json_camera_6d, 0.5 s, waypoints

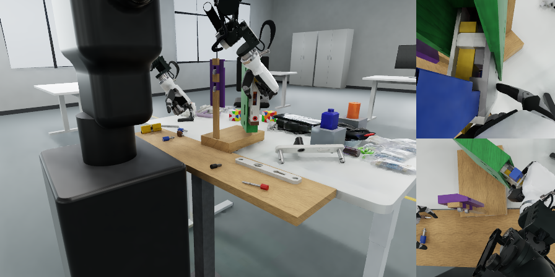R 162 -142 924, -20 67 72, 98 9 18, 27, tips -3 113 204, -4 160 210, -13 120 143, -34 125 145, -52 130 146. L -108 -94 1063, 11 85 -52, 77 26 58, 92, tips 10 78 206, 12 189 214, 20 120 144, 41 126 145, 59 131 145. Camera 348, -1 -95 -30
{"right": {"position": [0.162, -0.142, 0.924], "rotation": [-0.054, -0.741, 0.669, 0.979, 0.093, 0.181], "gripper": 0.027, "thumb": [-0.003, 0.113, 0.204], "index": [-0.004, 0.160, 0.210], "middle": [-0.013, 0.120, 0.143], "ring": [-0.034, 0.125, 0.145], "little": [-0.052, 0.130, 0.146]}, "left": {"position": [-0.108, -0.094, 1.063], "rotation": [-0.629, 0.465, 0.623, 0.769, 0.257, 0.585], "gripper": 0.092, "thumb": [0.010, 0.078, 0.206], "index": [0.012, 0.189, 0.214], "middle": [0.020, 0.120, 0.144], "ring": [0.041, 0.126, 0.145], "little": [0.059, 0.131, 0.145]}}

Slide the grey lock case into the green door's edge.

{"right": {"position": [0.162, -0.144, 0.931], "rotation": [-0.048, -0.744, 0.667, 0.979, 0.098, 0.181], "gripper": 0.000, "thumb": [-0.003, 0.112, 0.204], "index": [-0.004, 0.160, 0.210], "middle": [-0.013, 0.120, 0.143], "ring": [-0.034, 0.125, 0.145], "little": [-0.052, 0.130, 0.146]}, "left": {"position": [-0.107, -0.094, 1.062], "rotation": [-0.630, 0.464, 0.623, 0.769, 0.258, 0.585], "gripper": 0.097, "thumb": [0.010, 0.079, 0.206], "index": [0.012, 0.189, 0.214], "middle": [0.020, 0.120, 0.144], "ring": [0.041, 0.126, 0.145], "little": [0.059, 0.131, 0.145]}}
